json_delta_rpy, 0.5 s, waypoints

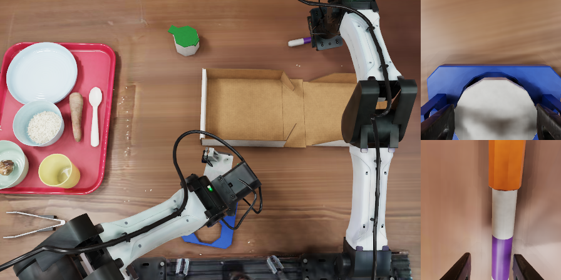R 595 -243 32, 36 6 -93, -92 -17 -36, 31. L 175 39 47, 25 -5 -97, -19 -98 0, 60. Camera 45 44 905, 29 0 -96, -2 -100 -1

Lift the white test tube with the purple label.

{"right": {"position": {"x": 0.9, "y": 1.0, "z": -19.9}, "rotation": {"roll": 0.0, "pitch": 1.3, "yaw": 0.0}, "grip": 0.00}, "left": {"position": {"x": 0.1, "y": 2.9, "z": -4.3}, "rotation": {"roll": 0.1, "pitch": 0.1, "yaw": 0.0}, "grip": 0.20}}
